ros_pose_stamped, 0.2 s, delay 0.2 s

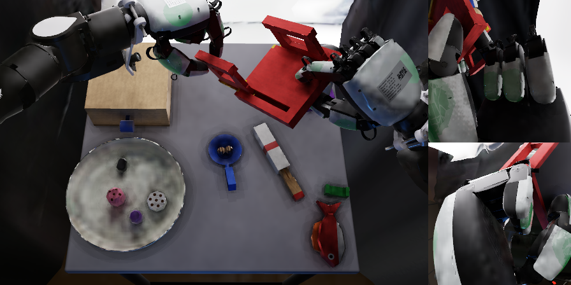R 480 -137 175, -6 93 -37, -46 -35 -82, 16, tips 37 91 72, 38 49 78, 11 74 12, 24 73 -4, 37 72 -19. L 550 4 134, -44 -73 -52, 72 -64 28, 14, tips 50 -93 58, 49 -54 61, 29 -76 1, 46 -71 -7, 57 -73 -27. Camera 149 0 702, 41 0 -91, 0 -100 0
right_pose: {position: {x: 0.4800, y: -0.1369, z: 0.1748}, orientation: {x: -0.807, y: 0.179, z: 0.157, w: 0.540}}
right_gripper: {position: 0.0155}
right_thumb: {thumb_x: 0.0374, thumb_y: 0.0906, thumb_z: 0.0716}
right_index: {index_x: 0.0379, index_y: 0.0495, index_z: 0.0776}
right_middle: {middle_x: 0.0109, middle_y: 0.0743, middle_z: 0.0118}
right_ring: {ring_x: 0.0242, ring_y: 0.0734, ring_z: -0.0035}
right_little: {little_x: 0.0372, little_y: 0.0722, little_z: -0.0190}
left_pose: {position: {x: 0.5502, y: 0.0043, z: 0.1339}, orientation: {x: 0.820, y: 0.296, z: -0.382, w: 0.307}}
left_gripper: {position: 0.0135}
left_thumb: {thumb_x: 0.0498, thumb_y: -0.0933, thumb_z: 0.0577}
left_index: {index_x: 0.0488, index_y: -0.0537, index_z: 0.0614}
left_middle: {middle_x: 0.0289, middle_y: -0.0762, middle_z: 0.0014}
left_ring: {ring_x: 0.0463, ring_y: -0.0714, ring_z: -0.0071}
left_little: {little_x: 0.0570, little_y: -0.0727, little_z: -0.0274}

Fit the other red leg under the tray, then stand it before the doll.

right_pose: {position: {x: 0.4802, y: -0.1370, z: 0.1749}, orientation: {x: -0.807, y: 0.179, z: 0.157, w: 0.541}}
right_gripper: {position: 0.0000}
right_thumb: {thumb_x: 0.0367, thumb_y: 0.0903, thumb_z: 0.0719}
right_index: {index_x: 0.0379, index_y: 0.0497, index_z: 0.0775}
left_pose: {position: {x: 0.5155, y: -0.0241, z: 0.1579}, orientation: {x: 0.821, y: 0.289, z: -0.387, w: 0.305}}
left_gripper: {position: 0.0000}
left_thumb: {thumb_x: 0.0499, thumb_y: -0.0934, thumb_z: 0.0577}
